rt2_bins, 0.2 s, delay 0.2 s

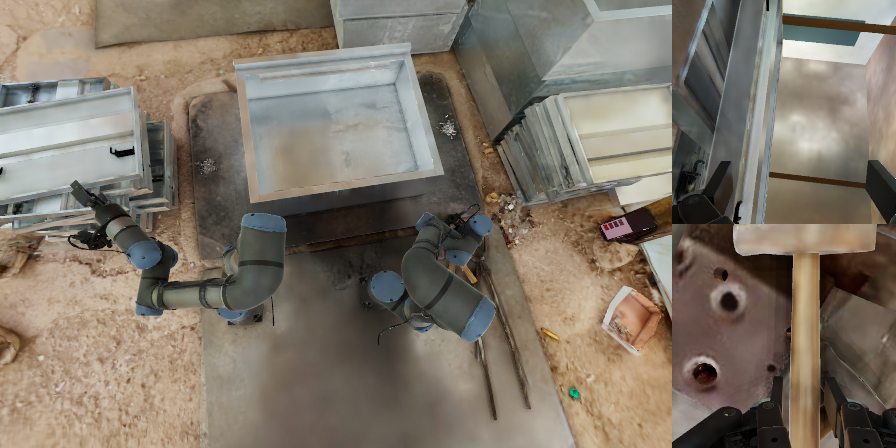R 163 -621 45, 1 -1 -100, 43 -90 1, 30. L 357 637 468, 76 65 -6, -2 12 99, 88. Camera -110 -13 1374, 30 -9 -95, -11 -99 5

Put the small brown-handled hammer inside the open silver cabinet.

0 127 129 127 128 128 128 169 128 128 128 128 128 128 0
